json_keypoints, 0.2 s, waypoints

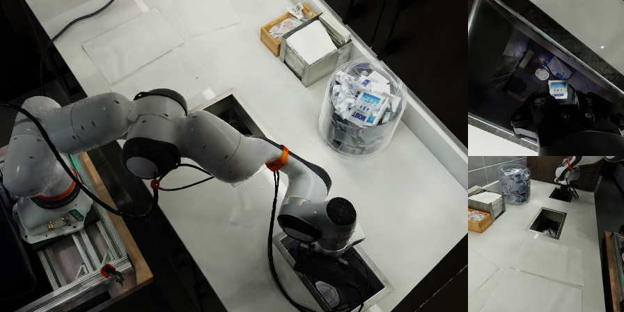R 518 -513 -62, -5 -3 -100, -59 80 0, 49. Camera 68 -825 1484, 24 41 -88, 86 -50 0
{"arm": {"points": [523.1, -508.6, 58.2, 537.9, -540.4, -61.6, 497.1, -485.1, -61.6]}}

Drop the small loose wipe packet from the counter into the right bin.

{"arm": {"points": [532.0, -510.5, 37.2, 540.2, -521.7, -82.8, 522.8, -499.0, -82.7]}}
